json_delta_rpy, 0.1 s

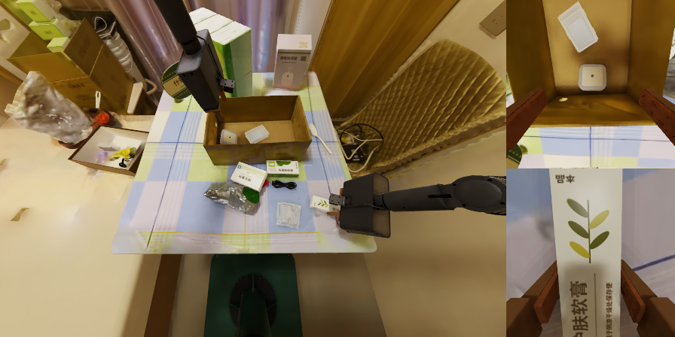R 419 -255 29, 9 24 -97, 94 -34 0, 37. L 684 88 188, 1 -20 -98, -100 1 -1, 72. Base. Head 0 66. Camera 346 -2 494, 41 0 -91, 0 -100 0

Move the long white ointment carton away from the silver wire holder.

{"right": {"grip": 0.86}}
